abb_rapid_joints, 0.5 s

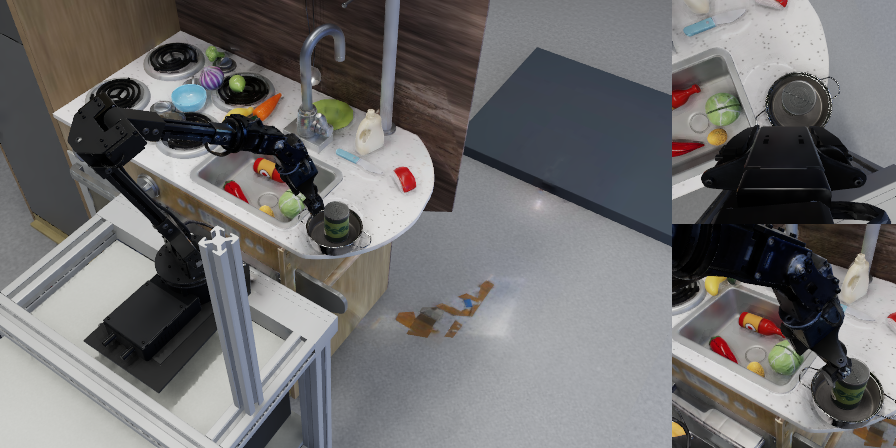R joints -18 -20 53 -1 38 6, 215 -69 107, 31 -13 -94, -37 -93 0, 50. Camera -434 -600 963, 54 39 -74, 59 -81 0
MoveAbsJ [-18.2,-20.4,53.2,-1.2,38.3,5.7], vmax, fine, tool0;
g_MoveTo 50.0;

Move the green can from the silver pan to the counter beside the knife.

MoveAbsJ [-22.1,-17.9,53.6,0.8,35.3,0.5], vmax, fine, tool0;
